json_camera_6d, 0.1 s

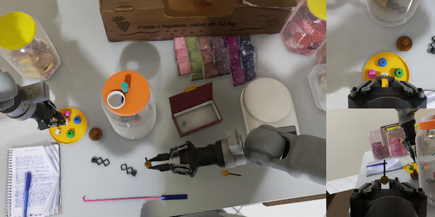R -31 147 865, -97 17 19, -5 -86 51, 17. L -299 40 985, 25 26 93, 20 93 -32, 13. Camera 980, 0 -33 -95
{"right": {"position": [-0.031, 0.147, 0.865], "rotation": [-0.250, -0.483, -0.839, -0.054, -0.858, 0.510], "gripper": 0.017}, "left": {"position": [-0.299, 0.040, 0.985], "rotation": [0.947, -0.266, -0.180, 0.200, 0.928, -0.315], "gripper": 0.013}}

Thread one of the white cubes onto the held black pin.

{"right": {"position": [-0.031, 0.147, 0.866], "rotation": [-0.250, -0.484, -0.839, -0.053, -0.858, 0.511], "gripper": 0.002}, "left": {"position": [-0.299, 0.035, 0.962], "rotation": [0.946, -0.271, -0.178, 0.205, 0.925, -0.319], "gripper": 0.004}}
